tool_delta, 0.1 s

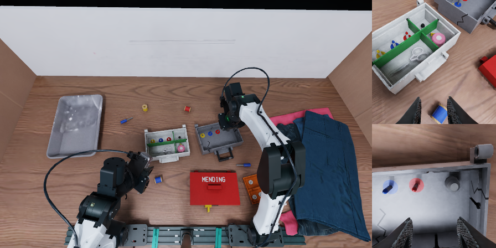R 191 783 386, -2 99 16, 98 -1 20, 37. L -126 721 183, 47 66 59, 82 -8 -56, 21. Camera 876, 1 89 45, 100 -1 0

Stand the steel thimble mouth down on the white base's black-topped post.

R504510498501505494501 L500500500500500500499
